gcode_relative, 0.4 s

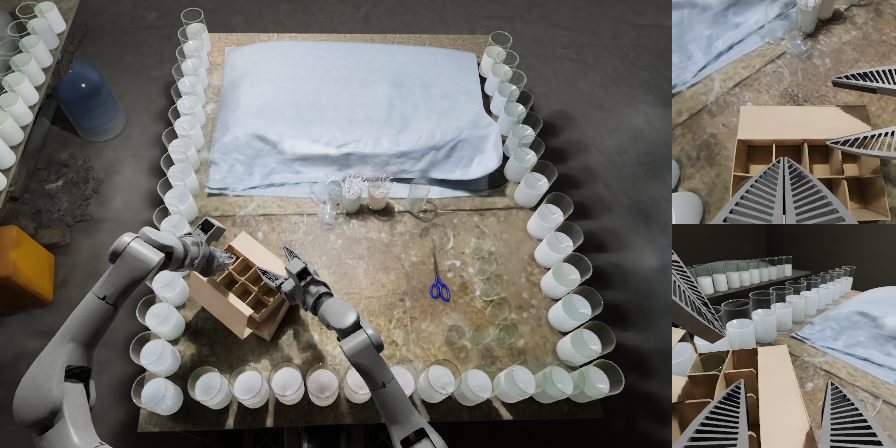R 610 136 184, 69 58 -44, 65 -76 1, 82. L 599 246 220, 35 -29 -89, -64 -77 0, 0. Camera 76 -12 1361, 48 -2 -88, -2 -100 1

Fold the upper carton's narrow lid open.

T1 G91 G1 X8.5 Y10.8 Z-37.2 A0.1 B0.1 C1.0 S70.0
